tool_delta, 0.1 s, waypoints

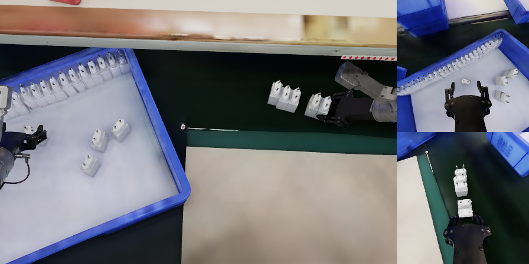R 304 1081 415, -62 74 26, 40 1 92, 36. L -372 972 328, -4 74 67, 99 9 -5, 70. Camera 1102, 0 95 32, 100 0 0

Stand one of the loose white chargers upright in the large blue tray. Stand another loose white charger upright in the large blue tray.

R507500483500500500474 L500500500500500500501
